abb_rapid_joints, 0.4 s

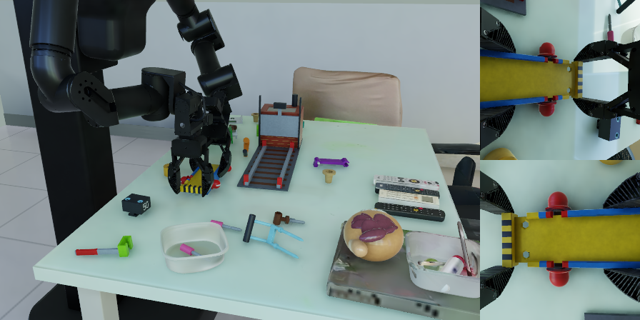R joints -9 -25 70 -109 73 70 84, 209 -92 23, 0 -4 -100, 100 2 0, 68. L joints -7 50 -62 -104 5 11 -28, 204 49 19, 2 -70 -71, -100 -3 1, 68. Camera 648 -1114 556, -26 89 -37, 96 28 0
T_ROB_R: MoveAbsJ [-8.9,-25.0,70.3,-108.9,73.5,70.3,84.3], vmax, fine, tool0;
T_ROB_R: g_MoveTo 67.9;
T_ROB_L: MoveAbsJ [-7.4,50.5,-61.6,-103.8,5.2,10.9,-27.8], vmax, fine, tool0;
T_ROB_L: g_MoveTo 68.2;

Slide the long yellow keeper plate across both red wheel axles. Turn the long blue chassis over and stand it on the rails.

T_ROB_R: MoveAbsJ [-9.5,-23.0,71.3,-107.2,74.6,71.1,85.4], vmax, fine, tool0;
T_ROB_R: g_MoveTo 27.1;
T_ROB_L: g_MoveTo 27.1;
